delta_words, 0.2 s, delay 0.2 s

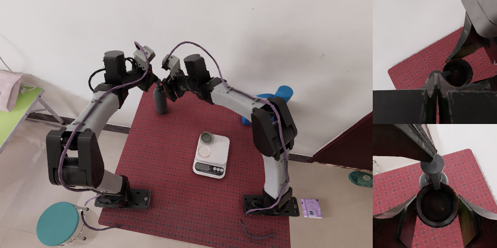R -78 686 557, -80 43 42, 47 1 88, 55. L -119 626 564, 63 35 70, 74 2 -67, 0. Camera 864, 0 87 49, 100 0 0

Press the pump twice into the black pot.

R right 5 near 2 tipaway 0 close 15 L left 28 up 27 near 53 tipnear 3 ccw 6 tipleft 2 open 54
